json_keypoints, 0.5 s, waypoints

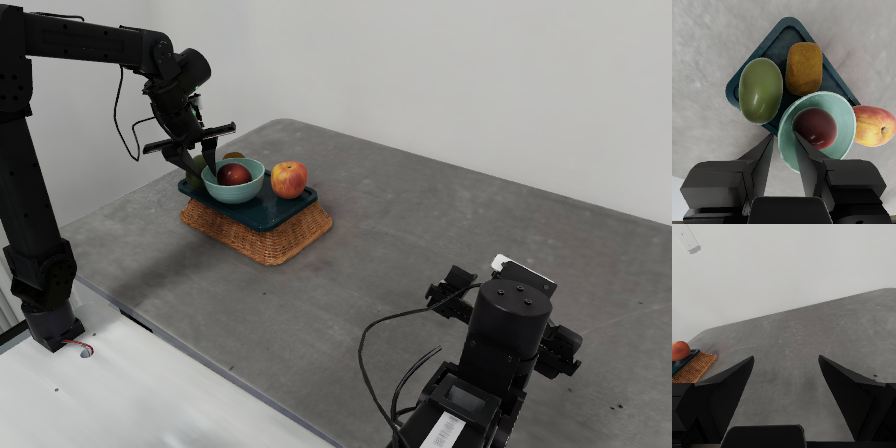R 277 -285 161, 95 14 -28, 7 -96 -27, 85. L 349 311 131, 23 -9 -97, 58 -79 21, 25. Camera -199 -345 585, 68 45 -58, 54 -84 -1
{"right": {"points": [163.4, -302.0, 194.0, 273.9, -234.1, 174.7, 280.9, -335.6, 146.6]}, "left": {"points": [321.8, 322.3, 247.2, 362.5, 293.6, 135.7, 336.5, 328.8, 126.2]}}

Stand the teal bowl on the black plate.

{"right": {"points": [163.0, -302.5, 196.0, 275.0, -236.5, 178.0, 280.5, -339.3, 150.5]}, "left": {"points": [312.9, 324.9, 272.8, 352.8, 294.2, 161.3, 325.4, 330.8, 151.3]}}
